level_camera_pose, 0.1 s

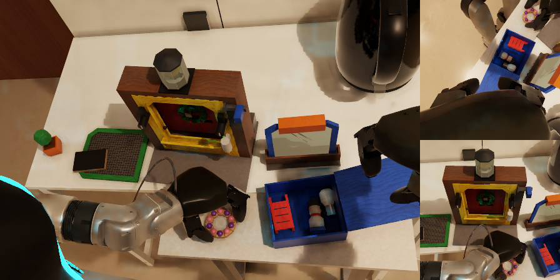R 118 520 209, -30 94 -19, -49 2 87, 30, tips -30 64 127, -27 101 122, -56 44 54. L -114 693 220, 17 94 -30, 82 3 57, 47, tips 8 57 132, 6 112 136, 43 41 59. Camera 708, -17 86 48, 98 20 0
R529630302470594481451502587030t500500500i500500500m500500500 L472673305517594470582503557047t500500500i500500500m500500500

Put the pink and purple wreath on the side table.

R529630302470594481451502587028i500499500 L472673305518594471582502557002
